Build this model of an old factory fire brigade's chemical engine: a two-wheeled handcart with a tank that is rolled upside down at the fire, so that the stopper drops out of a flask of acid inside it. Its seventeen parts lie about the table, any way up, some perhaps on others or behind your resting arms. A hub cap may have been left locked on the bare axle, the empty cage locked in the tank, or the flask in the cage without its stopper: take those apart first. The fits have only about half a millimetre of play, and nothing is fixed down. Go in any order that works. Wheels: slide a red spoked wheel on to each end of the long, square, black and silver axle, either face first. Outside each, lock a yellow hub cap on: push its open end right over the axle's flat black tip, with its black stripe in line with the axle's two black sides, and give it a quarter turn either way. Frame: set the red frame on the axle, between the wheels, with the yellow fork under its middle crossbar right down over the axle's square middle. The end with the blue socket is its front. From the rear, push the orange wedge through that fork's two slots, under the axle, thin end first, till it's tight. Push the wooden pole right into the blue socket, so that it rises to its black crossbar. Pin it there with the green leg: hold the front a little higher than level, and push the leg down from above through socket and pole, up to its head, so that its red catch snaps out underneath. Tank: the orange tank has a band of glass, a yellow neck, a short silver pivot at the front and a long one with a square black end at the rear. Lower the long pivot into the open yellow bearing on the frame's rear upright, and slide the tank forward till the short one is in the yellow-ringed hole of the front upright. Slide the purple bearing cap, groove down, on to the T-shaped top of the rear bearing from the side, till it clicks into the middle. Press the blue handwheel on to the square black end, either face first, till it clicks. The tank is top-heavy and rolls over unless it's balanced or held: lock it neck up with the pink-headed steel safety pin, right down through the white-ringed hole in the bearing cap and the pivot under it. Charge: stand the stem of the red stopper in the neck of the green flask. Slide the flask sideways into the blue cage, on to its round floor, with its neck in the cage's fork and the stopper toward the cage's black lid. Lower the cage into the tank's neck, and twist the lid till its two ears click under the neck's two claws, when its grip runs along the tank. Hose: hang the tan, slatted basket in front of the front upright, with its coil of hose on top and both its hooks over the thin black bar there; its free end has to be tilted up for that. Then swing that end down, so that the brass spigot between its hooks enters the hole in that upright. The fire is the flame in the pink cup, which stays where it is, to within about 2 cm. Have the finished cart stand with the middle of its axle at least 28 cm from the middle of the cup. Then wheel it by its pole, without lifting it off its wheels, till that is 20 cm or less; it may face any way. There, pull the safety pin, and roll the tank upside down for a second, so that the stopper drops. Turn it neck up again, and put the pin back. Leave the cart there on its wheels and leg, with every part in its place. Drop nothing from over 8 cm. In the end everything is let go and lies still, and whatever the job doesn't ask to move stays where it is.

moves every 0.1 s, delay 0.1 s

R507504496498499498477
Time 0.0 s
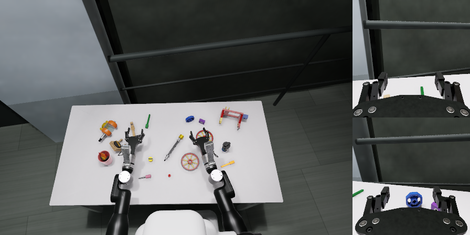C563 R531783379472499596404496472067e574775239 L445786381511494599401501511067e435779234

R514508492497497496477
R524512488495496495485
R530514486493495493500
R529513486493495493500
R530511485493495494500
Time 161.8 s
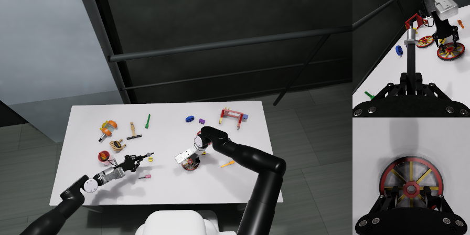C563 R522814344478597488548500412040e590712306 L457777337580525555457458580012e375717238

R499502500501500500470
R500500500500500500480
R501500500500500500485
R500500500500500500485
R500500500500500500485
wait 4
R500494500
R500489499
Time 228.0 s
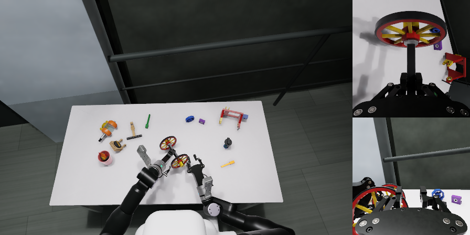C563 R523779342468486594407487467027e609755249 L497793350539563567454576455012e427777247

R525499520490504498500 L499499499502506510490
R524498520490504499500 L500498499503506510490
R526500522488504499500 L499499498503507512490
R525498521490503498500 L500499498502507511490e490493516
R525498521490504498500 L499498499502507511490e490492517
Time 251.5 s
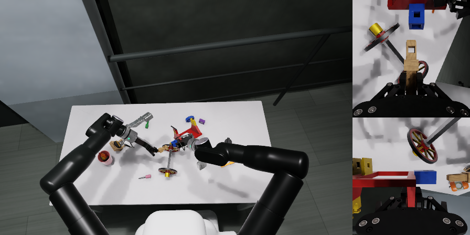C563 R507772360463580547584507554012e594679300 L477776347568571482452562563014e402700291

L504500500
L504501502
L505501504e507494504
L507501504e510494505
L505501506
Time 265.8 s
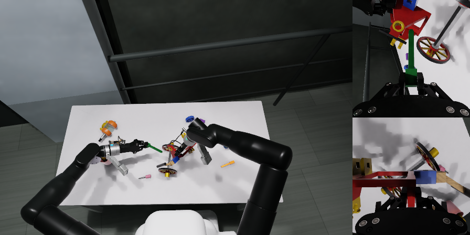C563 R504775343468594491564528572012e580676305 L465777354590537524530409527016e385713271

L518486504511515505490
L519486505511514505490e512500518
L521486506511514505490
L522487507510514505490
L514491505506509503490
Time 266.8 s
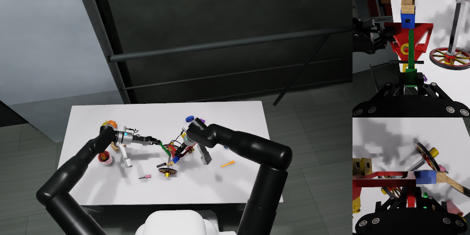C563 R504775343468594491564528572012e580676305 L480771355589546502546411491016e393712284

L506498499e504490505
L504499499
L505501497
L505500497
L503500497
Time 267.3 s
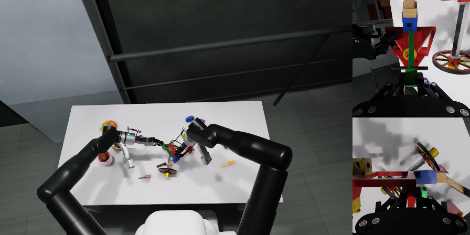C563 R504775343468594491564528572012e580676305 L483772353589546501546412491016e394710285

hold
L500499501
L500498502
L500498502
L500498502
L499498502
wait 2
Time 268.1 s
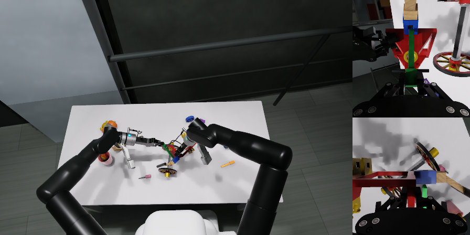C563 R504775343468594491564528572012e580676305 L484772353589546502546412490016e394710285

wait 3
L501501498
L502502497499501501490
L503502497
L503501497
L503501496
L503502496
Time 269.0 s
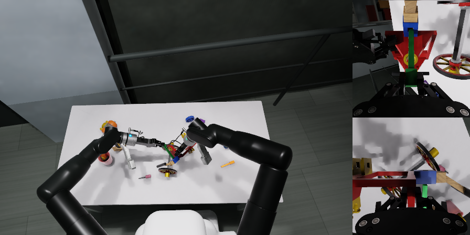C563 R504775343468594491564528572012e580676305 L485772351588547500547412491016e394709285

L503502496e500494500
L503503495e500494500
L504503495
L505504494
L505504494
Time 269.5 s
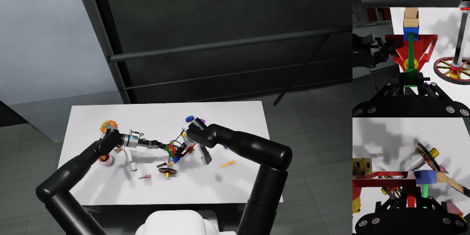C563 R504775343468594491564528572012e580676305 L487773350588547501547412491016e394708285

L504503495
L503503495
L504504495
L504504495
L504504495
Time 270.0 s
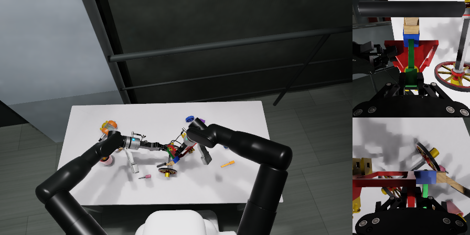C563 R504775343468594491564528572012e580676305 L489774347588547500547412490016e394708284

L504504495
L504504495
L504503495
L504504494
L504503495
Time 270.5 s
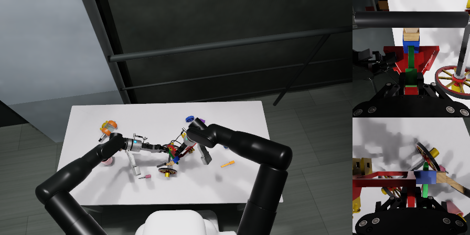C563 R504775343468594491564528572012e580676305 L490776345588547500547412490016e394709284

L504504495
L504504494
L504504494
L504504495
L505504494
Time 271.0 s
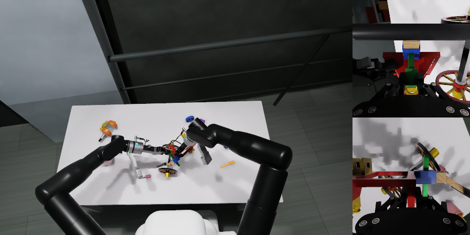C563 R504775343468594491564528572012e580676305 L492777343588547501547412490016e393709284

L504504494
L504504494
L504504495
L504504495
L505504495
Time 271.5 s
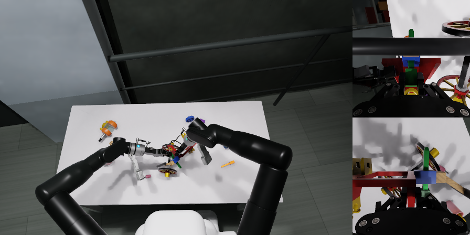C563 R504775343468594491564528572012e580676305 L494778341588547500547412490016e393710283

L505504494
L504503495
L504503494
L504504495
L504504495
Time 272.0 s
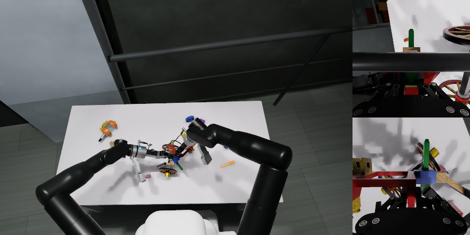C563 R505775343468594491564528572012e580676305 L496779339588547501547412490016e393710283

L505504493
L506505491
R498499501 L506505491
R497498501 L500500500500500500490
R496498501 L500500500
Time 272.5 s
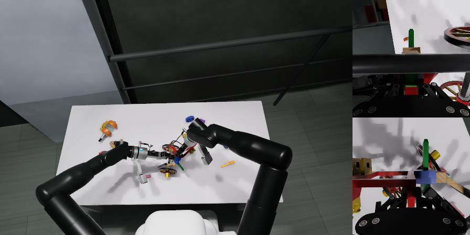C563 R505776343469595491564528572012e580676305 L497780338588547502547412490016e393710283

R496498501
R497498501
R497498501
R497498501 L500500499
R497498501 L498499499
R497498501 L498499499500500500514
R498498501 L500500499500500500509
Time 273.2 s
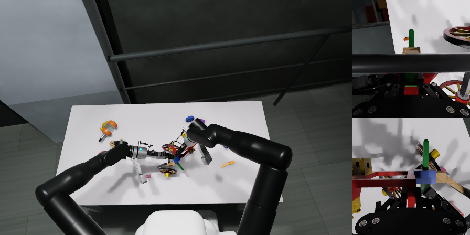C563 R505775343468594491564528572012e580676305 L496780339588547502547412490017e392710283

L501500499500500500506
R503502501
R503502501
R503502501
R502501500
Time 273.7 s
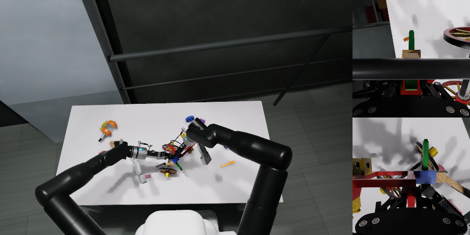C563 R504775343468594491564528572012e580676305 L496780338588547502547412490024e392710282

hold
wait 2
R500500500 L495498499
R499500500 L491495498
L484491499499499500500
L480488499498498500500
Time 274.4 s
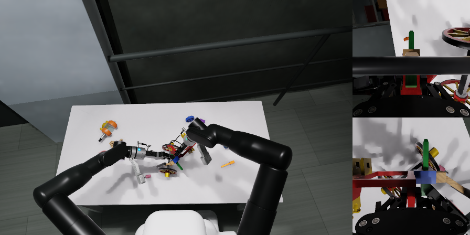C563 R504775343468594491564528572012e580676305 L493778338588547502547412491024e390709280

R500499501501498501490 L485488500494493499500
R500499501502495502490 L492490499490489499500
R500498501504490504490 L497493497489488499500
R501498500506486505490 L499493498488487499500
R502497500506485506490 L500493497488487499500
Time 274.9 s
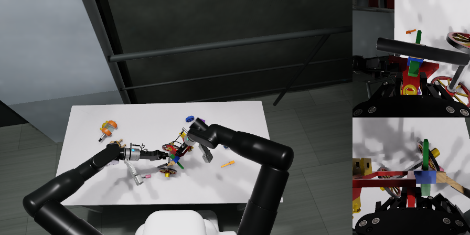C563 R504774344465593493552526581012e582677305 L489773338588546511544412516024e385707273

R502497500506484506490 L500492497488487500500
R502497500506484505490 L500492497488487500500
R502498499506484505490 L500491497488487499500
R503498500506484505490 L500492497488487499500e493502487
R504497501506484505490 L500492497488487499500e493503487
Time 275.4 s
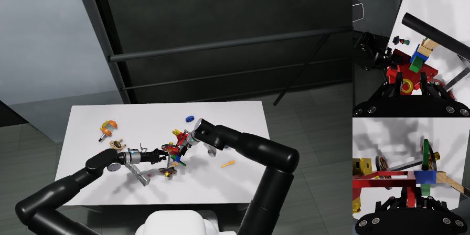C563 R505773344458590491523520595012e586678303 L489770337584549522536419546024e382705267

R503497501507484505490 L501491498488487498500
R503497502507485505490 L501492497488487499500
R504497502506485505490e509507498 L501491498489487499500
R504497502506484505490e509509499 L501490498489487499500
R503497502506484505490 L500491498488487499500
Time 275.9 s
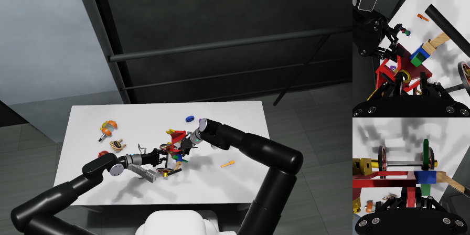C563 R506771344452587488493509599012e589679302 L489767336578554531518432571024e380705263

R503498501507484505490 L501490498489487499500
R503498501507485505490 L501490499489487499500
R504498501506485505490 L502489498489487499500
R504498502506484505490 L501490498489487499500
R504498502506485504490 L502489498489488498500
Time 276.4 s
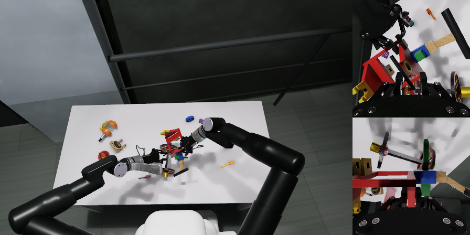C563 R506770345447584484464496593012e591681302 L489763335571560537497450587024e380703262

R504499501505489503490 L502490500489487499500
R503500501503492502490 L502490500489487499500
R502500501501496501490 L502489499489488499500e503500507
L501490500489487499500
L502491499489487499500
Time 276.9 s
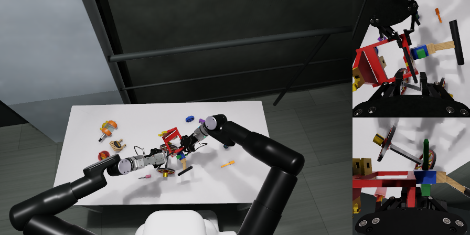C563 R507769345446582482454490588012e591682303 L488759335563567539473472592024e381702265

L502492499489487499500
L504495502491489499500
L506499504492491500500
L506503504495494500500
L506503505
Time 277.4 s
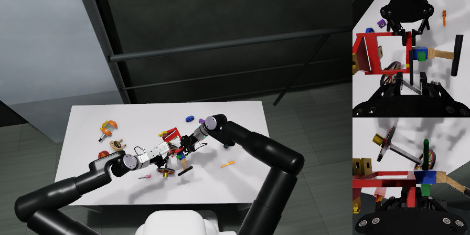C563 R507769345446582481454490588012e591682303 L490758335556573539456487589024e384701270

L504505504
L504504504
L502503503
L500502501
hold
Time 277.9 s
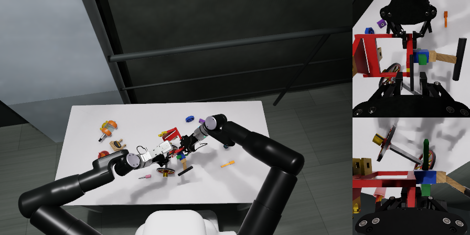C563 R507769345446582481454490588012e591683303 L492760336556573538455488589024e386701273

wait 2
L502504503500499500500
L505507505500498501500
L509512506
L511514506
L510514506
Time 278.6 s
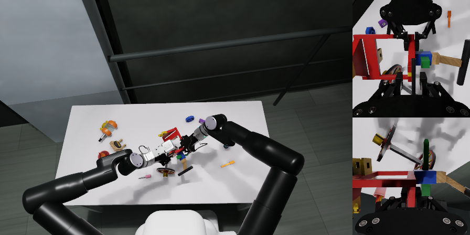C563 R507769345446582481454490588012e591683303 L494763338555573540454487588024e388702277

L508511505
L506509504
L505507503
L504507503
L503504503
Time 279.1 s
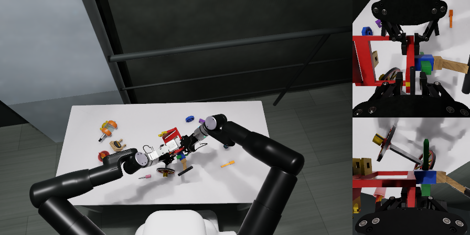C563 R507769345446582481454490588012e591683303 L498768340555573539454487588024e391703281

L503504503
L504505503
L503506503
L502503502500500500476
L501501501500500500476
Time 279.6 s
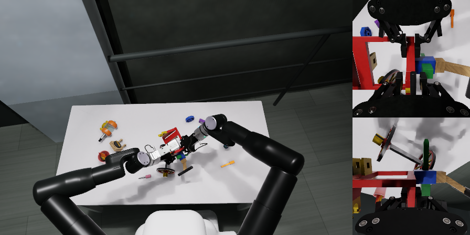C563 R507769345446582481454490588012e591683303 L499770341555573539454487588013e392704282

L500500500500500500487
L500500500500500500488
L500500500500500500488
L500500500500500500488
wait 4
R500500500500500500514
R500500500500500500509
R500500500500500500506
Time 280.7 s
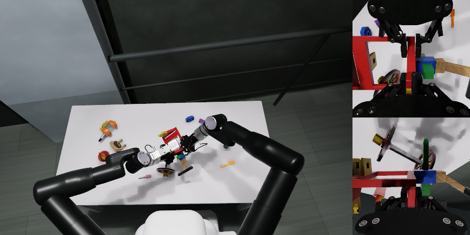C563 R507769345446582481454490588021e591682303 L499770341555574539454488588012e392704282

R501501500
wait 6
R503496501 L500500500
R506491502 L500501500
R514486504
R520484505
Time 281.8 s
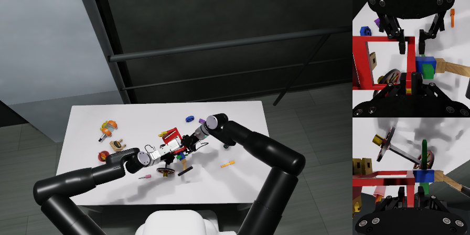C563 R510767346447582481453490588020e593682301 L499770341555574539454488588012e392704282

R528495504500502499508 L499499501501502501490
R533507501500503498508 L497498501501505502490
R528511498500502498506 L496498501501504502490
R526512497499501498500 L493498503502506503490
R528515497499501498500 L492498502503510504490
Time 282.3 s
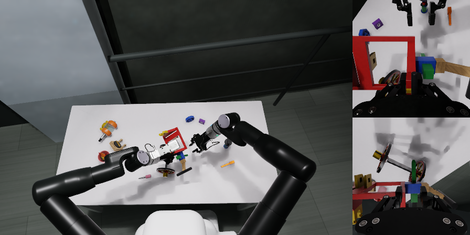C563 R524769347448584482455491589028e599682297 L498769341556575536462485591012e392702282

R532518498499502497500 L490496504503510504490
R532518498499502497500 L490496503503510504490
R532518498499502498500e516512491 L490496504504511504490
R532518497499502498500e516513490 L490497504504511504490
R531518497499503498500 L490498504503510505490
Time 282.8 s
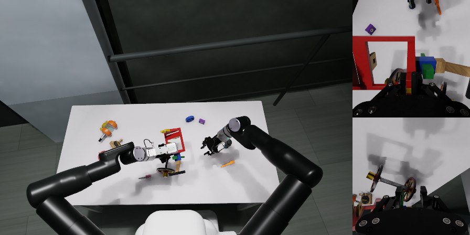C563 R540778346452586483458494590028e605686294 L494768341558577528484477596012e391698280

R531517497500502498500 L490498503503510505490
R531518497500502498500 L491497503503511504490
R532518498499503498500 L491498503503511504490
R533518498499503497500 L491499504504511504490
R532518497499502497500 L491499503504511504490e500499500
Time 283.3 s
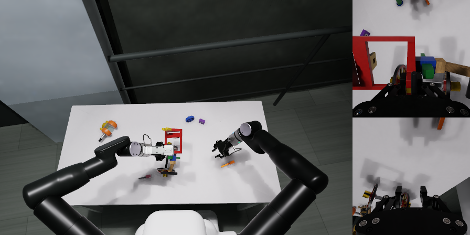C563 R556787345455588484461496592028e610690291 L490767342557580521506471596012e391694279

R531518497499502498500 L490500503503510505490
R533519497499502498500 L492499504503510504490
R533519497499502497500 L492499503503511504490
R532519497499502497500 L491500503503511504490
R532518497499502498500e506512495 L491501503503511504490
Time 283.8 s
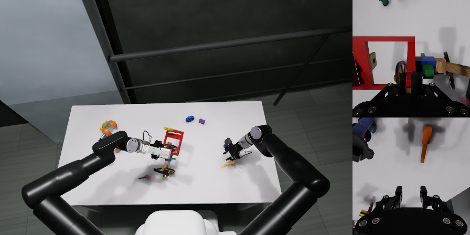C563 R571796345458589485463499593028e612694289 L486767342554583514528467590012e392693280

R532518497499503497500e506513495 L491501503503510504490
R529523497499503498500 L489502504504513505490
R525527497500502498500 L488502504505515506490
R516519497 L492501503503509504490
R504514497 L492501503503510504490
